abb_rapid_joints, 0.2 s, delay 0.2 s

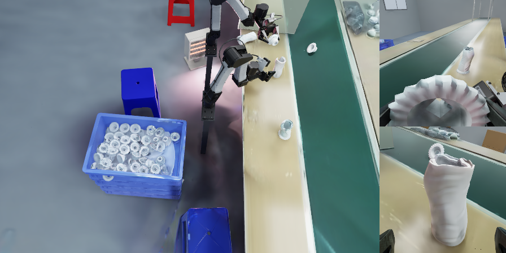R joints 33 112 27 74 -2 -10, 360 -3 84, 80 57 -19, 60 -78 17, 87. L joints -2 86 37 49 64 0, 350 87 238, 41 -91 0, -91 -41 1, 69. Camera -53 -1111 1389, -3 46 -89, 100 7 0
T_ROB_R: MoveAbsJ [33.5,111.9,26.7,73.9,-2.1,-10.3], vmax, fine, tool0;
T_ROB_R: g_MoveTo 86.7;
T_ROB_L: MoveAbsJ [-1.9,86.2,36.6,49.3,64.2,-0.1], vmax, fine, tool0;
T_ROB_L: g_MoveTo 69.4;

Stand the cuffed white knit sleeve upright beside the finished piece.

T_ROB_R: MoveAbsJ [33.4,112.9,25.8,73.8,-0.3,-10.7], vmax, fine, tool0;
T_ROB_R: g_MoveTo 86.5;
T_ROB_L: g_MoveTo 28.4;
